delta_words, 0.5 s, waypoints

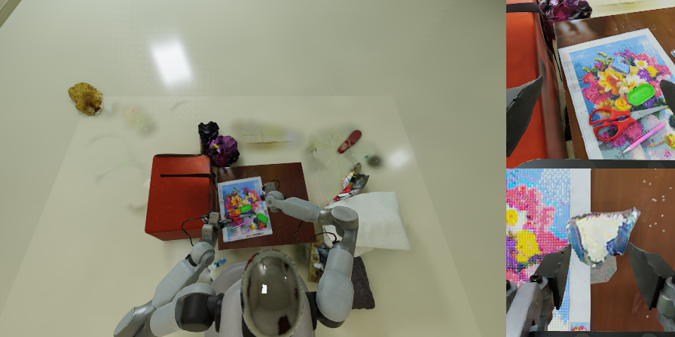R 96 1397 502, -7 91 41, 98 0 18, 47. L -169 1202 344, 11 59 80, 99 0 -14, 92. Camera 1445, 1 90 44, 100 -1 0

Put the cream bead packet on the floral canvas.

R left 51 down 8 away 23 ccw 2 close 43
